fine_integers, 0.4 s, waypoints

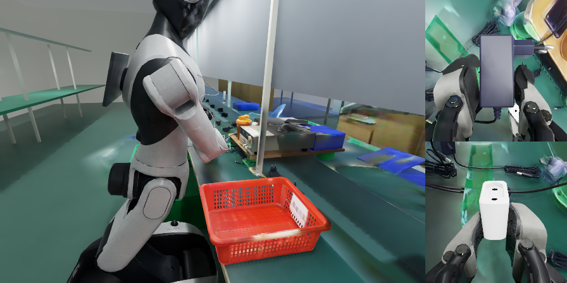R 250 391 76, 17 95 -27, 97 -12 19, 22. L 249 547 203, 65 14 -75, 66 -60 45, 30. Camera -16 -842 520, 21 92 -33, 98 -22 0
25011,39082,7646,-14489,-14796,-13068,2197,24915,54654,20287,24547,12923,10094,3023

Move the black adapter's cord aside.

24726,38412,6882,-17702,-10094,-9829,0,33636,58075,20313,23042,13409,14649,0
